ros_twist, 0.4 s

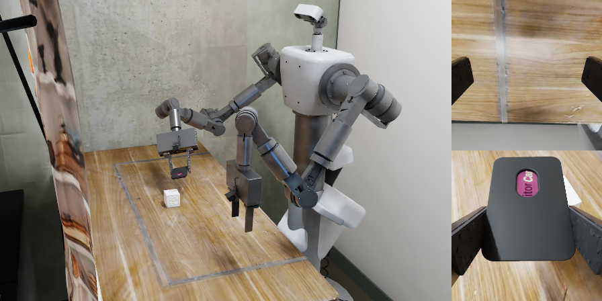R 539 -94 117, 11 69 -71, 92 -34 -19, 64. L 485 431 147, 2 -1 -100, 3 -100 1, 94. Camera 998 1672 867, -33 -88 -34, -94 35 0

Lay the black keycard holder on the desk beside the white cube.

right_twist: {linear: {x: -0.065, y: 0.030, z: -0.063}, angular: {x: -0.01, y: -0.32, z: 0.55}}
right_gripper: {position: 0.024}
left_twist: {linear: {x: 0.000, y: 0.000, z: 0.000}, angular: {x: 0.00, y: 0.00, z: 0.00}}
left_gripper: {position: 0.094}
